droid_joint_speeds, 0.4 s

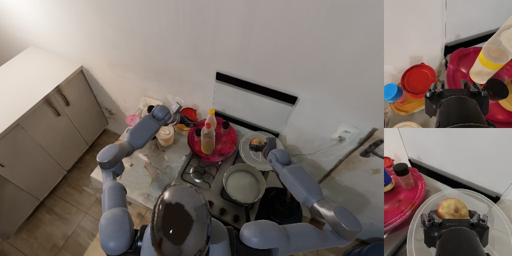R joints -24 19 -28 99 86 -32 18, 596 -372 227, 71 10 -70, 14 -99 0, 81. L joints -6 -66 50 -53 -59 40 29, 727 -2 244, 37 -56 -74, -79 -61 7, 43. Camera -125 -38 1422, 57 3 -82, 3 -100 -2

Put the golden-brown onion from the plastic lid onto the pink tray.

[0.03, -0.02, 0.02, 0.03, 0.03, -0.03, 0.01, 0.60, 0.00, 0.00, 0.01, 0.00, 0.00, 0.00, 0.00, 0.58]
